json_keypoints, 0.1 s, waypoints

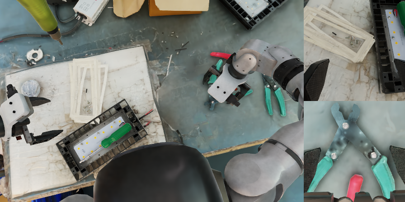R 213 -220 -1, -20 28 -94, 82 58 0, 82. L 229 214 93, 12 -73 -68, -96 -27 11, 82. Camera 93 0 663, 20 -5 -98, -23 -97 0
{"right": {"points": [236.9, -254.4, 112.0, 171.6, -249.7, -0.8, 254.7, -190.7, -0.4]}, "left": {"points": [214.0, 300.9, 174.2, 180.2, 200.2, 98.7, 277.6, 227.6, 87.2]}}

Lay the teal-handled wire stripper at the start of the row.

{"right": {"points": [235.2, -255.9, 110.4, 186.4, -240.9, -2.4, 235.2, -205.3, -2.5]}, "left": {"points": [214.1, 301.1, 173.7, 179.6, 200.2, 98.6, 277.5, 227.0, 87.0]}}
